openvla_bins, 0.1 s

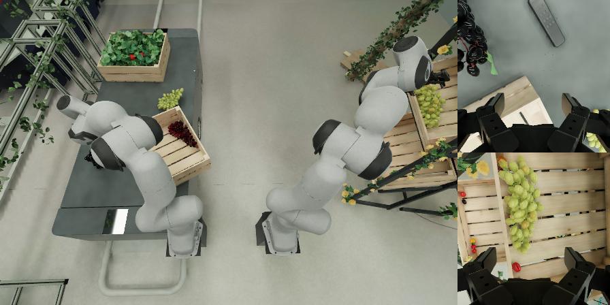R 851 -268 927, 76 32 57, 64 -16 -76, 85. L -658 -134 1200, 5 21 98, -8 -97 22, 73. Camera 1204, 0 -46 -89

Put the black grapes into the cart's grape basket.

128 128 128 128 128 128 254 121 136 124 124 126 124 237
